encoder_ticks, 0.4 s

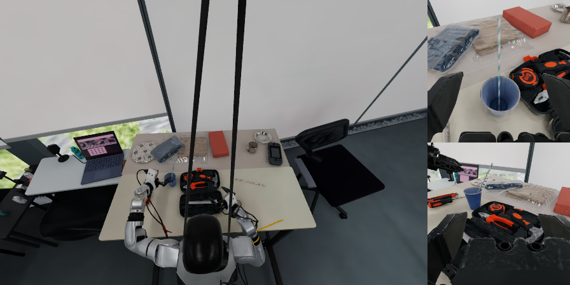R joints 0 -25 -7 -55 32 50 19, 266 -63 165, 75 65 -12, 65 -76 0, 81. L joints -34 63 -2 7 -51 36 -31, 397 224 168, 82 -46 -35, -49 -87 0, 81. Camera -110 -23 994, 66 -5 -75, -7 -100 0
2044,1759,1972,1417,2418,2621,2264,81,1667,2770,2030,2128,1473,2460,1699,81

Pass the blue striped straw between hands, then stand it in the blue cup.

2044,1759,1972,1417,2418,2621,2264,82,1681,2786,2058,2113,1451,2475,1693,81
